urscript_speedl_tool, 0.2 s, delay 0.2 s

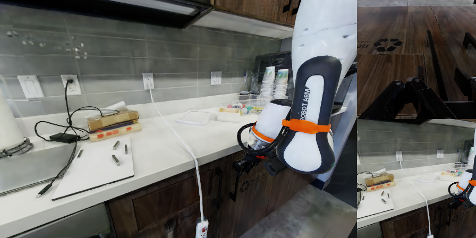R 271 409 456, -11 96 25, -91 1 -42, 48. Camera 286, -1 32 95, 100 3 0

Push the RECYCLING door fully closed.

speedl(in_tool([0.025, -0.002, -0.010, 0.01, -0.01, -0.01]), a=5)
rq_move(1)
